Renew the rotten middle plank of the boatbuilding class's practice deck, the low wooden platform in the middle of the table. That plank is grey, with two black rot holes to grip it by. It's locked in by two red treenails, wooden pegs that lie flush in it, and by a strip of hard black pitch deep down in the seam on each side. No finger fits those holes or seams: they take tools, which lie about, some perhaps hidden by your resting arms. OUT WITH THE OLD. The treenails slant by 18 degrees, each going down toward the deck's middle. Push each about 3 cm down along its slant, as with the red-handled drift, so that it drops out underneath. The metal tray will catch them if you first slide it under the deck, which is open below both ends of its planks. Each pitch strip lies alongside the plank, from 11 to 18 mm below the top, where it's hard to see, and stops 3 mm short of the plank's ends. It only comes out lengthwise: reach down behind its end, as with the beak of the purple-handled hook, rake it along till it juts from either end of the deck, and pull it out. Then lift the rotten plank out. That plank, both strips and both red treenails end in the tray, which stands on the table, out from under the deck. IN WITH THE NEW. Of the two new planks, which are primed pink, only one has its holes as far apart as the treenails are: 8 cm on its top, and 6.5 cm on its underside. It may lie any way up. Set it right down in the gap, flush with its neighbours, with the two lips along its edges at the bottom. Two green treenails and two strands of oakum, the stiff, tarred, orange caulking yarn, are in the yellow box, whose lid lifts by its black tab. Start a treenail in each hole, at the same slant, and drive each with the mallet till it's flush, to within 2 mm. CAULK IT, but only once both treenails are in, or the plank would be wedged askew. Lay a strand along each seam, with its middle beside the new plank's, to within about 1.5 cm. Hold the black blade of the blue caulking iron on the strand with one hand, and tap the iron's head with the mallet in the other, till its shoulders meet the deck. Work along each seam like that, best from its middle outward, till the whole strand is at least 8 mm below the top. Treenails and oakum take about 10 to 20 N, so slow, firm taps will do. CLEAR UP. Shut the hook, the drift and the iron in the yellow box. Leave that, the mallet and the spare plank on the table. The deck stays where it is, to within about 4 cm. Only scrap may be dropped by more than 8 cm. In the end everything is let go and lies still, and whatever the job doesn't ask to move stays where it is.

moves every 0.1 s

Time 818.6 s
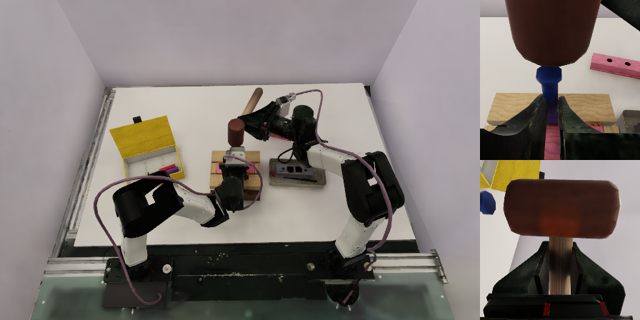C559 R500675390412504547497400503025 L497700377500498600600498500014

R502539496 L500508499498500503490
R502541497 L500509499498500503490
R501538498498500497490 L500509499498500503490
R502500497498500497490 L500509499498500503490
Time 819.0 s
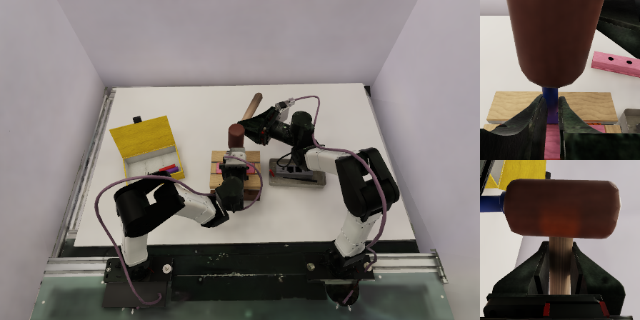C559 R500682390412503547498400502025 L497701377500498600600499500014

R502471496499499497490 L500505499
R502472496499499497490 L500505499
R502473495 L500505499
R503482494 L500505499
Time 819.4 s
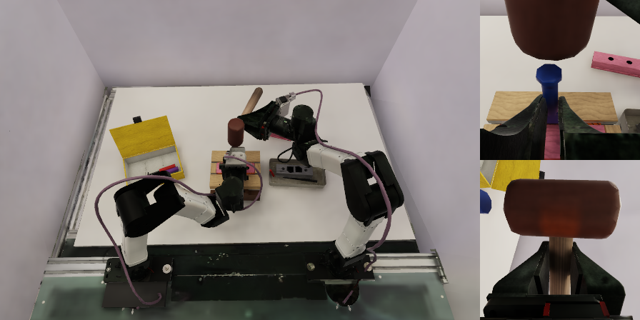C559 R500675391412504547497400503025 L497701377500498600600499500014

R503494495 L500505499
R503499496 L499504499
R503497496 L499504499
R502495496 L499504500
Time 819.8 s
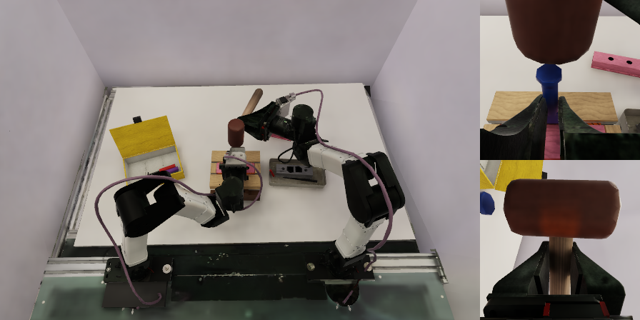C559 R500676390412507547495400505025 L497701377500498600600499500014

R502493497 L499503500
R502494498 L499503500
R501497499 L499503499
L500503499
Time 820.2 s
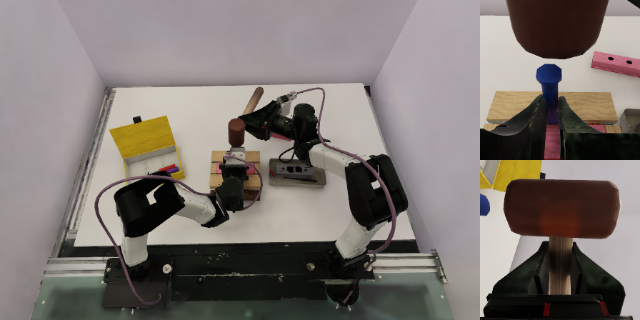C559 R501674389412506547495400503025 L497701377500498600600499500014

L499503499
L499503500
L499503500
L499503500
R502524502 L501503498500501502490
R503548503500501500490 L502503496501502502490
R502548503 L502503496
R502546503497501499490 L501503497
R502507502497501499490 L501503497
